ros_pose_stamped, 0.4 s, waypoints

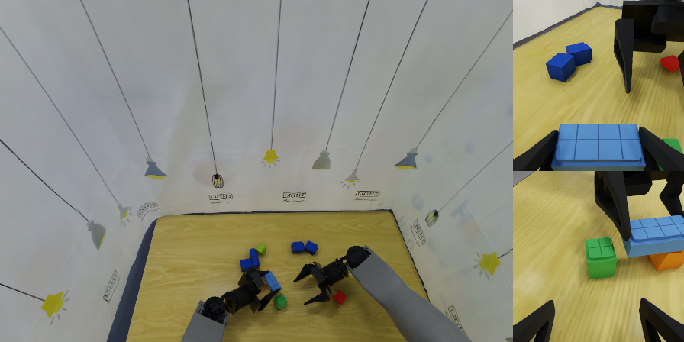R 386 -94 52, -33 80 -50, 93 38 -1, 69. L 410 7 65, 48 -81 -33, -86 -50 -1, 63. Base. Camera 157 60 931, 64 -1 -77, 0 -100 1
right_pose: {position: {x: 0.3856, y: -0.0938, z: 0.0521}, orientation: {x: -0.485, y: -0.716, z: -0.277, w: 0.419}}
right_gripper: {position: 0.0688}
left_pose: {position: {x: 0.4096, y: 0.0066, z: 0.0651}, orientation: {x: 0.706, y: -0.408, z: 0.503, w: 0.286}}
left_gripper: {position: 0.0631}
base: {forward: 0.0000, left: 0.0000, turn_left: 0.000}

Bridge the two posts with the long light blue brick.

right_pose: {position: {x: 0.3856, y: -0.0931, z: 0.0520}, orientation: {x: -0.484, y: -0.716, z: -0.275, w: 0.421}}
right_gripper: {position: 0.0697}
left_pose: {position: {x: 0.4032, y: 0.0053, z: 0.0576}, orientation: {x: 0.706, y: -0.411, z: 0.499, w: 0.291}}
left_gripper: {position: 0.0226}
